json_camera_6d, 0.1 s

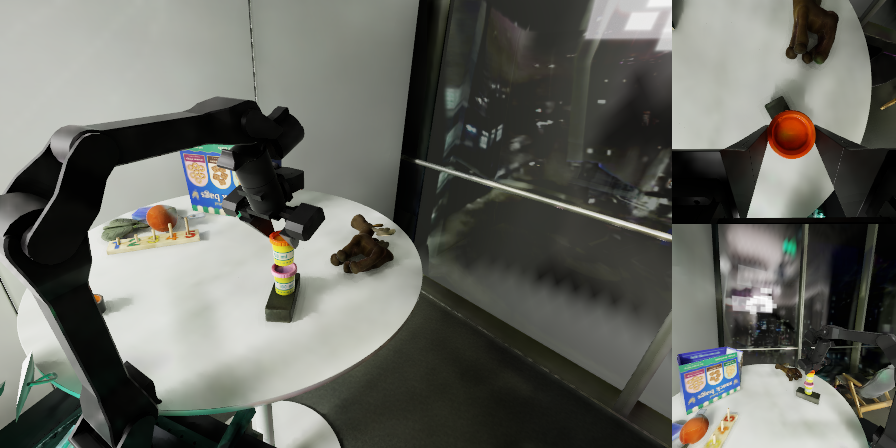R -100 28 618, 16 70 70, 85 26 -45, 48. Camera 452, 4 -90 -44
{"arm": {"position": [-0.100, 0.028, 0.618], "rotation": [0.497, -0.669, 0.554, 0.854, 0.260, -0.451], "gripper": 0.048}}

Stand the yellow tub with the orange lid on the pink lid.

{"arm": {"position": [-0.100, 0.031, 0.620], "rotation": [0.497, -0.668, 0.554, 0.854, 0.261, -0.450], "gripper": 0.043}}
